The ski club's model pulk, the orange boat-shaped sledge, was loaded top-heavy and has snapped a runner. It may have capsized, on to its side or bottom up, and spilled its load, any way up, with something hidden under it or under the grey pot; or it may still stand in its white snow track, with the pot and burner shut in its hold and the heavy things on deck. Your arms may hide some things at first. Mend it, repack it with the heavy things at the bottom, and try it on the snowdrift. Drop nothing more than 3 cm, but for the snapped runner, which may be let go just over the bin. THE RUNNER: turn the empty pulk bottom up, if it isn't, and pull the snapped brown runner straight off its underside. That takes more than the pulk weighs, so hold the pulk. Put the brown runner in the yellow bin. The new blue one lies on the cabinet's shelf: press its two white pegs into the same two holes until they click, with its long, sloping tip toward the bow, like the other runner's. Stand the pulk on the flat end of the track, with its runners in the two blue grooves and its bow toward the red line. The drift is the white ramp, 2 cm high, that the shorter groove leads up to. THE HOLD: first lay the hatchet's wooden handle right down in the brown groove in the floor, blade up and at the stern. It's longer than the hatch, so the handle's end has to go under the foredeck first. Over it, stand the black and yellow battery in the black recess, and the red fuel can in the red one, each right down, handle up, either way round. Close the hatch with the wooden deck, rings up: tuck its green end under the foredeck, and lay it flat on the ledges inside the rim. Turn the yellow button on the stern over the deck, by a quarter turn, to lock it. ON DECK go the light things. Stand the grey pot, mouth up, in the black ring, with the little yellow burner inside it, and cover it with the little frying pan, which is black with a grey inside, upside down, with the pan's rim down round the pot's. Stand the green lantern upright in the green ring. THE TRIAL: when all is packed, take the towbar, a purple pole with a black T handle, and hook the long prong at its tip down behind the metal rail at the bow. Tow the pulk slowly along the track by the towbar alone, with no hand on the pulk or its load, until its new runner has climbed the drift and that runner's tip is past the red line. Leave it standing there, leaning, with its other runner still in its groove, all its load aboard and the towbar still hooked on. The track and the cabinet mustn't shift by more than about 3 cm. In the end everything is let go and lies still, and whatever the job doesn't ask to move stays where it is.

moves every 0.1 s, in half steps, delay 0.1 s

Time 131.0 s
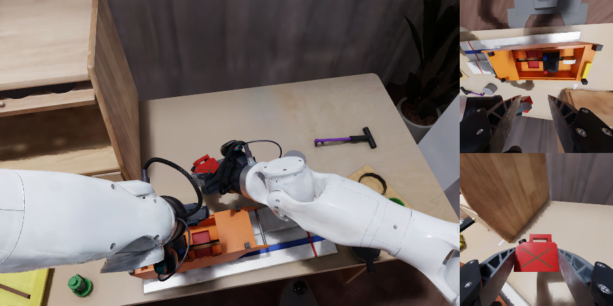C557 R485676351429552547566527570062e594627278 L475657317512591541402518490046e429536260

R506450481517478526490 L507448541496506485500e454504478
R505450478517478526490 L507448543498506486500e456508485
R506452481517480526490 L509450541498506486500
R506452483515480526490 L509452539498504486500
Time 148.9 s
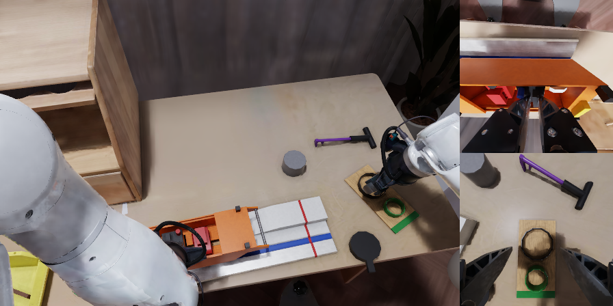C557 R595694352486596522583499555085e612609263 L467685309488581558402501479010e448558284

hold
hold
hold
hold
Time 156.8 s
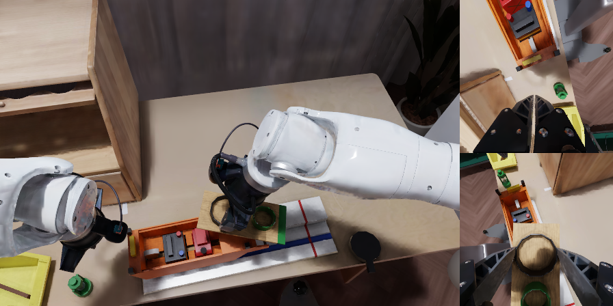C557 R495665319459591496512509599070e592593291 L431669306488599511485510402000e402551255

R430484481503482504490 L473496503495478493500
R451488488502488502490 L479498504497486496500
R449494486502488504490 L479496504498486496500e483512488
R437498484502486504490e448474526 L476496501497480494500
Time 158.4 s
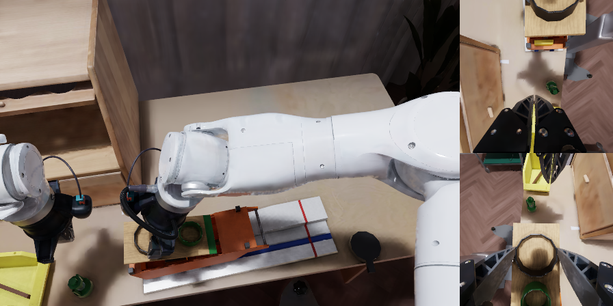C557 R460668307457589484480508598070e561584304 L420667306499600500519501402000e395555248

R484498500502496502490 L494500501500496500500
R484496500 L494500501
R486496500502498500490 L494500501498498500500
R490496501 L496500502
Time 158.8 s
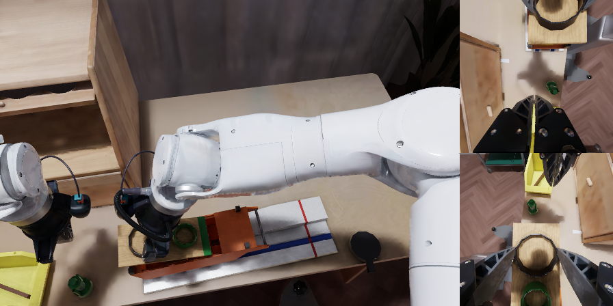C557 R457668306457589483478508597070e558583304 L420667306500600500520500402000e395555248

R494496501 L496502502
R496494503
R496494502
R496494502
R496496502
R498496502
R498496502
hold
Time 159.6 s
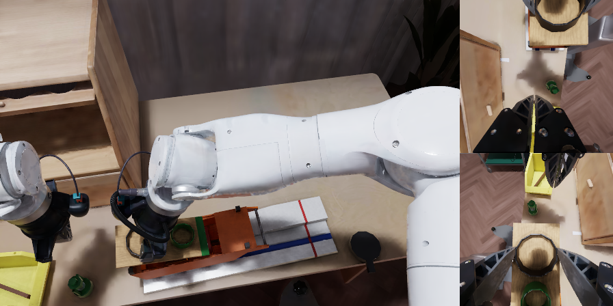C557 R456668306457589484478507597070e557583304 L419667306500600500521500402000e395555248

hold
hold
R504504502
R508508503
R512510503
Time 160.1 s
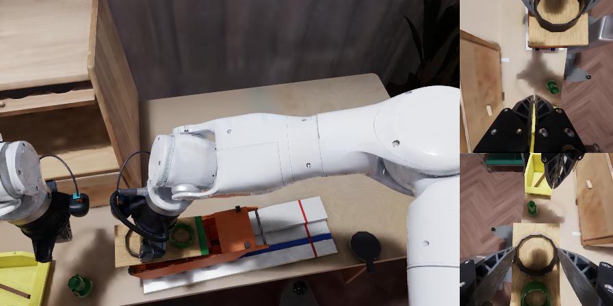C557 R457668306456588484478507597070e557583304 L419667306500600500521500402000e395555248

R514512504500500498490
R514514504
R512512501
R510514501500500498490
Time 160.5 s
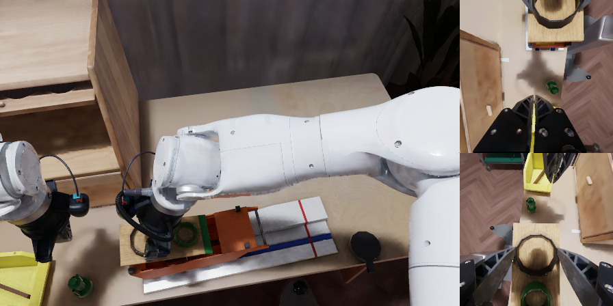C557 R459670307457589484478506597070e558583304 L419667306500600500521500402000e395555248

R510516501e498494500
R508514499e498494500
R506512503
R502512504
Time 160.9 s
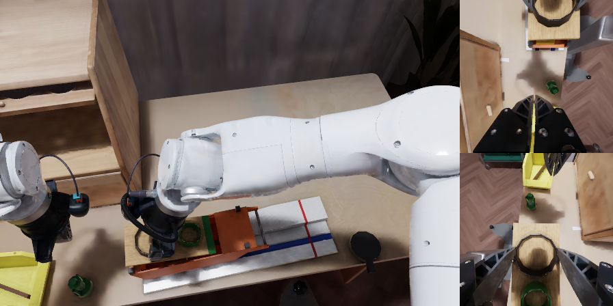C557 R460672308457589485478506597070e558583304 L419667306500600500521500402000e395555248

R506516503508502501490
R506518499516504502490
R513516494508502499490
R517512494
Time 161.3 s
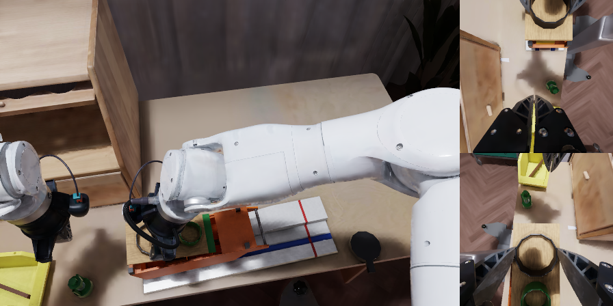C557 R460674308456590492480499598070e559583304 L419667306500600500521500402000e395555248

R516510500500500496490
R516510500501500494490
R516510502501500492490
R512508501501500494490
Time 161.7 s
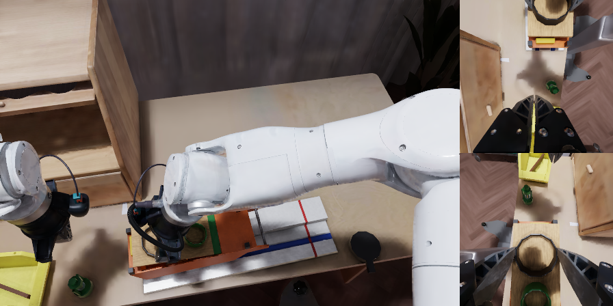C557 R462675308459591492479499598070e559583304 L419667306500600500521500402000e395555248

R514512504501500490490
R518518504502500486490
R516516504503500488490
R512518503504500486490e472482501
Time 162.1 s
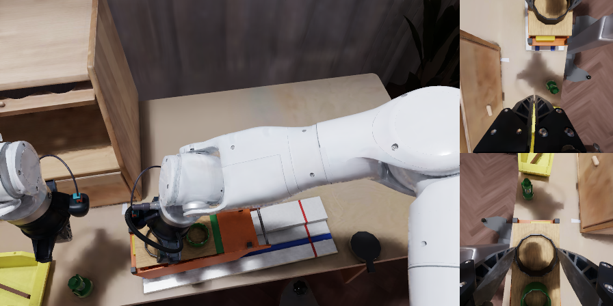C557 R464677309465593493479499598070e556581304 L419667306500600500521500402000e395555248

R508520501502500484490e462480499
R508516503504500486490
R500500500500500500490
R500500500500500500490
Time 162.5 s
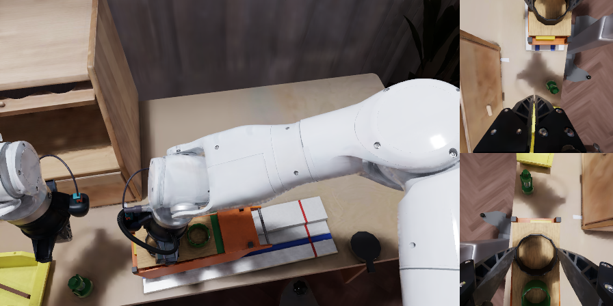C557 R464678309469595494479499598070e552579304 L419667306500600500521500402000e395555248

hold
hold
hold
hold
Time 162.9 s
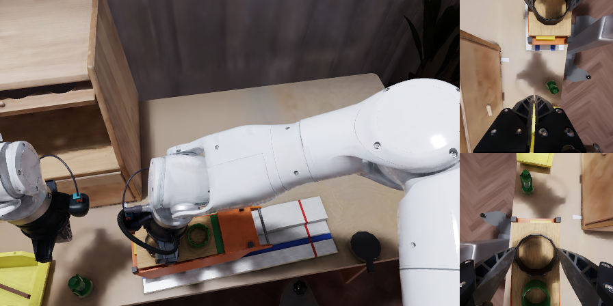C557 R464678309470595494479499598070e552579304 L419667306500600500521500402000e395555248

R504502500
R508502501
R510502501
R512502503e500482496
R512502503e498480496
R512502503
R504500500
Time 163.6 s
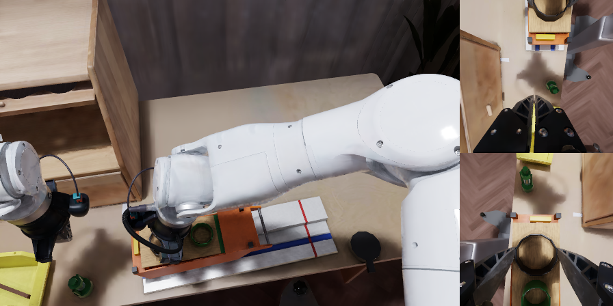C557 R466678309470595494479499598070e552577304 L419667306500600500521500402000e395555248

hold
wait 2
R506502501500500496490
R508506503503500494490
R504508500503500492490
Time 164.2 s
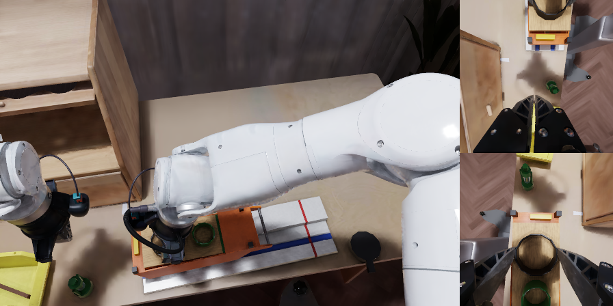C557 R467679309472596495479499598070e551576304 L419667306500600500521500402000e395555248

R502510500501500490490
R500512500501500488490e460484495
R498512500503500488490e456480495
R498510500503498494490
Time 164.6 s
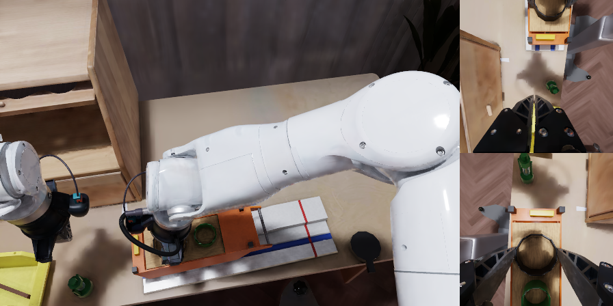C557 R467681309480598497479499598070e546575303 L419667306500600500521500402000e395555248

R500510500
R500512500
R500500500
hold
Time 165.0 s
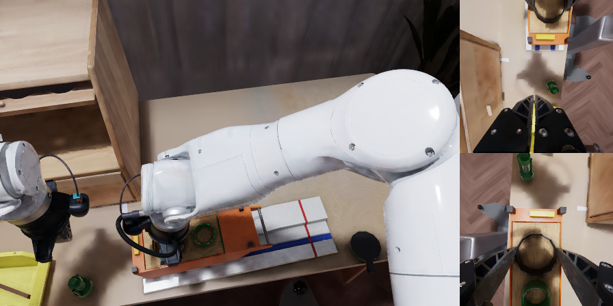C557 R467681309480598496479499598070e545574303 L419667306500600500521500402000e395555248

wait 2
R500502500500500500514
R500502500500500500511
R500502500500500500508
hold
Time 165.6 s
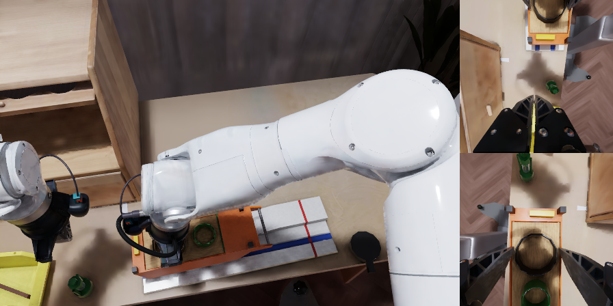C557 R467681309480598497479499598079e545574303 L419667306500600500521500402000e395555248

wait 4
R500484500 L506500501
R500468500 L514502502
R513454512502498496500 L530504504
R527452523503496492500 L542506501
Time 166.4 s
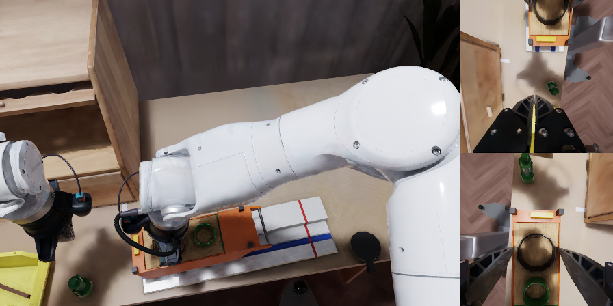C557 R468676310482598496477499597079e545569301 L423668307500600500522500402000e396556251

R540456537505496491500e503442478 L550508502
R549462546507496489500e501442476 L550510502
R534476534505496491500 L534506500
R534482532505496491500 L532506502
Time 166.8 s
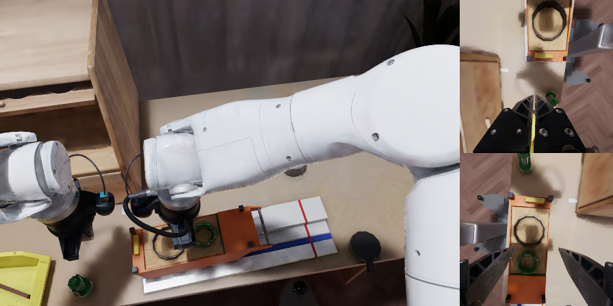C557 R476670317488599499474498597079e546562298 L431669307500600500521500402000e398556255

R548482540506494487500 L540506503
R540482537505494489500 L534506502e504510515
R540490539507494489500 L532510502e504510517
R549496542508492487500 L536514502
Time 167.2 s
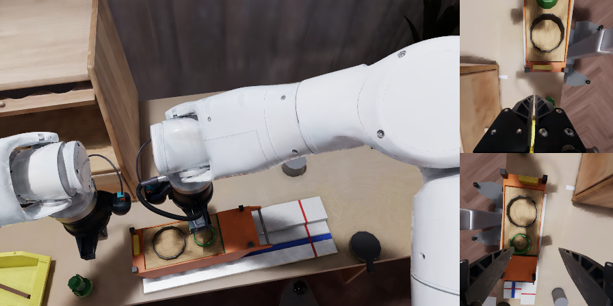C557 R484668324497600503469497595079e546558296 L438671308500600500521500402000e400558259

R544498538505496489500 L530510502
R544500538505496489500 L524516503
R551502543506492487500 L522524503
R544500538505494489500 L516522502
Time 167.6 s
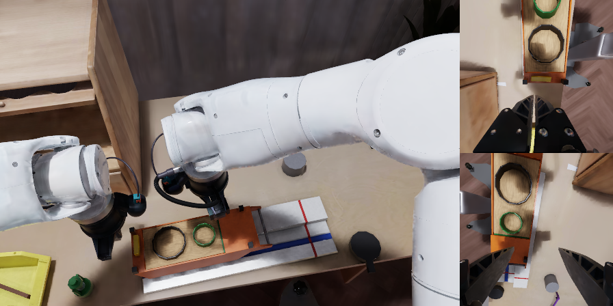C557 R494668332506600507464496593079e545556296 L443674308500600500521500402000e402560263

R542504537505496489500 L510522501
R549508542506494487500 L508526503e514502516
R544508536503496488500 L506522501e514498514
R544510534503494488500 L504516502
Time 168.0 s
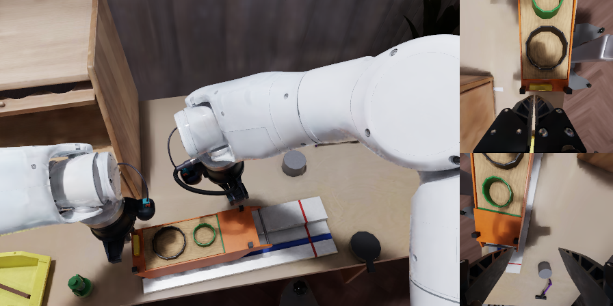C557 R504670341515598511459496591079e544557296 L445679309500600500521500402000e404562267

R549514540506492487500 L508516503
R543514531505496489500e503514508 L508512503
R543514531503496488500e505518511 L513506508
R550518538504494486500 L519504510
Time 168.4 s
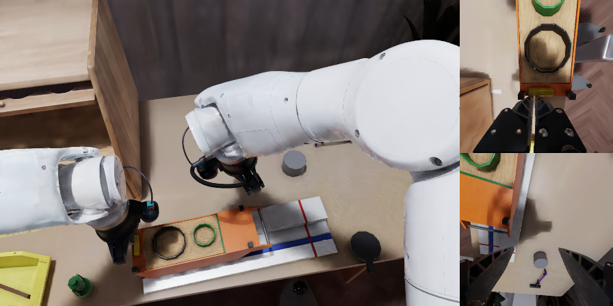C557 R512672348522596516454496589079e543559297 L447681309500600499521499402000e406563269

R544516534503496488500 L519502508
R543520529503496488500 L519500506e521492513
R548526538505494489500 L525500507e525490513
R539524529503496490500 L519498506
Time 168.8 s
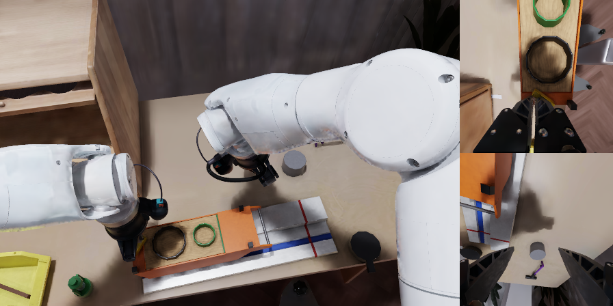C557 R523677356530593521450497586079e542563299 L452682311500600499521499402000e409563272

R537528529503496490500 L518498500
R540534533505494489500 L519500494
R539532527503496490500 L517500492
R530528522501496492500 L511500489e512488501
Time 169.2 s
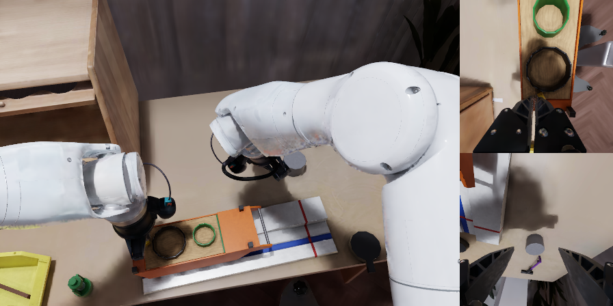C557 R530683362536590525446498584079e541568301 L455682310500600500521500402000e411562273

R526524521503496492500 L507500489e514486502
R522524517503496492500 L503500492
R519520512503498494500e507524507 L503500492
R511512507e509516505 L503500494
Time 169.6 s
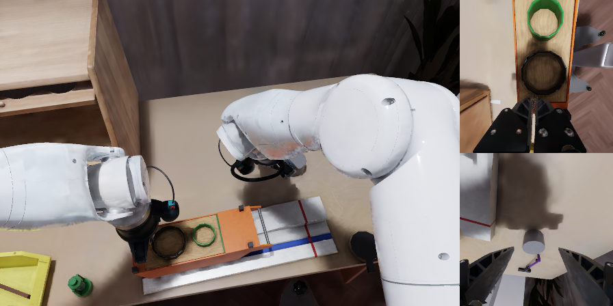C557 R534687366539588528444499583079e540572302 L455682309500600500521500402000e413561274

R510510503 L503498494
R511508507500500498500 L500498496e510486499
R513510508 L500498496e512486499
R511510507500498498500
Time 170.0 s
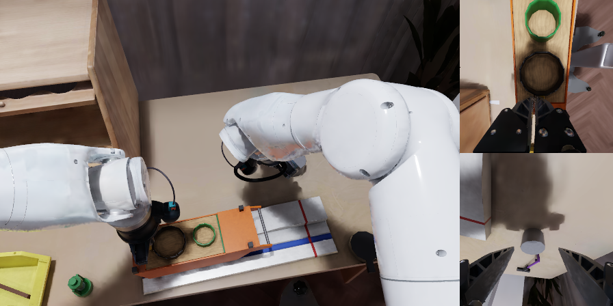C557 R536688367540587528444499583079e541575303 L456682309500600500521500402000e414560274

R509510507 L500500496
R509510505500500496500 L502500496
R508506503 L500500496
L500500496
